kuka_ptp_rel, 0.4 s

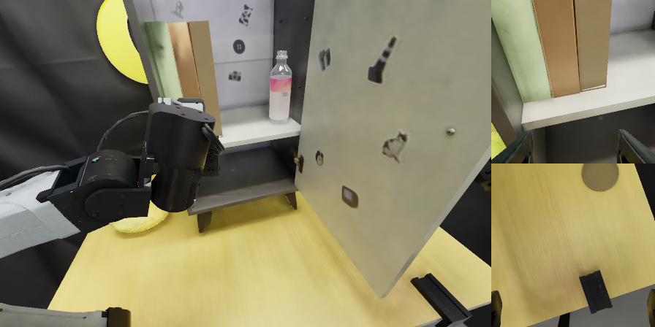R joints -12 76 98 -85 -7 -12, 268 -348 314, 47 2 -88, 3 -100 -1, 98. L joints -56 63 68 -29 -66 -18, 277 175 387, 97 20 -16, 20 -98 -7, 57. Camera -77 15 581, 82 13 -56, 13 -99 -5

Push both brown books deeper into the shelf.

L: PTP_REL {A1 -0.61, A2 3.11, A3 -1.71, A4 13.37, A5 -4.05, A6 7.10}
L: GRIP(49.6)
